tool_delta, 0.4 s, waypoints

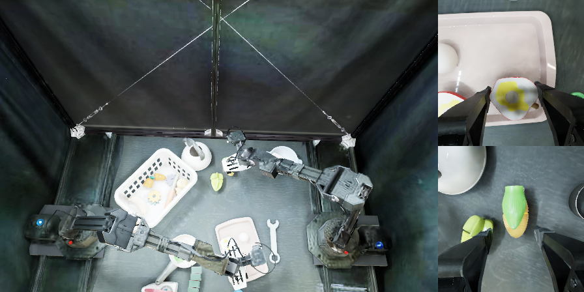R 86 1177 495, -30 92 26, 92 20 35, 49. L 110 1217 130, 37 93 9, 27 -1 -96, 50. Camera 1249, 3 90 44, 100 -3 0

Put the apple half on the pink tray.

R500500500500500500499 L499506504500501501489
